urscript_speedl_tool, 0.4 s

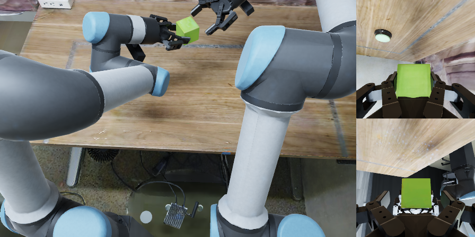R 68 647 669, -77 49 -41, 47 0 -88, 85. L 6 658 634, 77 50 40, -47 0 88, 50. Camera 914, 0 89 45, 100 0 0

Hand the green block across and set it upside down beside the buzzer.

speedl(in_tool([0.001, 0.001, 0.019, 0.00, 0.00, 0.00]), a=5) # right
rq_move(0) # right
speedl(in_tool([0.000, 0.000, 0.000, 0.00, 0.00, 0.00]), a=5) # left
rq_move(224) # left
